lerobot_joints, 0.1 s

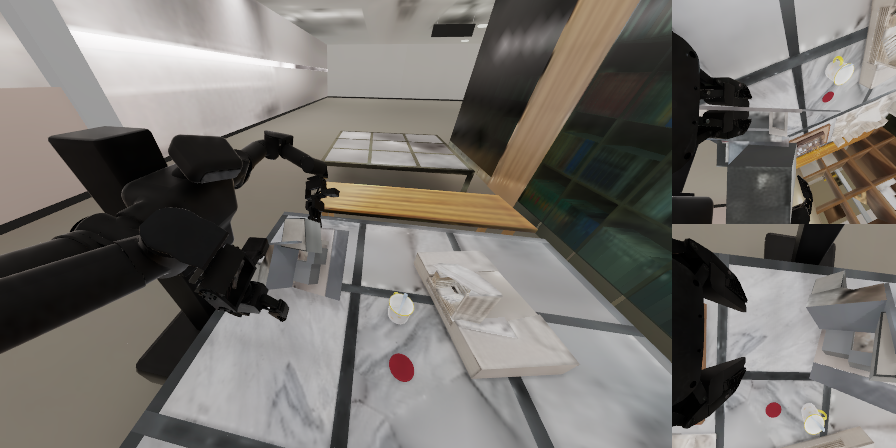R joints 21 -109 -37 -150 -59 58 45, 288 -216 320, 4 20 -98, 100 4 5, 82. L joints 115 86 108 -122 111 52 -17, 311 218 270, 13 -74 -66, -41 -65 64, 7. Camera 524 -476 856, -13 80 -59, 99 17 1
{"right_j1.pos": 20.6, "right_j2.pos": -109.2, "right_j3.pos": -36.7, "right_j4.pos": -149.9, "right_j5.pos": -59.3, "right_j6.pos": 57.7, "right_j7.pos": 44.7, "right_grip.pos": 100, "left_j1.pos": 115.0, "left_j2.pos": 85.8, "left_j3.pos": 108.2, "left_j4.pos": -121.7, "left_j5.pos": 110.9, "left_j6.pos": 51.9, "left_j7.pos": -17.4, "left_grip.pos": 8}

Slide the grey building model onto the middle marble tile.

{"right_j1.pos": 20.8, "right_j2.pos": -111.3, "right_j3.pos": -39.2, "right_j4.pos": -150.4, "right_j5.pos": -63.1, "right_j6.pos": 57.9, "right_j7.pos": 43.1, "right_grip.pos": 100, "left_j1.pos": 118.5, "left_j2.pos": 87.8, "left_j3.pos": 104.0, "left_j4.pos": -121.3, "left_j5.pos": 113.0, "left_j6.pos": 45.5, "left_j7.pos": -18.0, "left_grip.pos": 0}
